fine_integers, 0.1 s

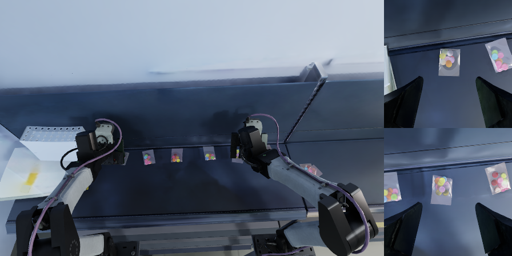R 345 -219 109, 74 -10 -67, -11 -99 3, 82. L 359 323 103, 74 -10 -67, -14 -99 0, 81. Camera -89 15 914, 57 -2 -82, -5 -100 -1
34503,-21919,10941,28026,-1330,12506,8177,35913,32273,10279,28102,-1994,12561,8083

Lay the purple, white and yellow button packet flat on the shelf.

36598,-20836,8654,27010,-2448,14234,8090,38186,31712,8321,26885,-2631,14225,8058
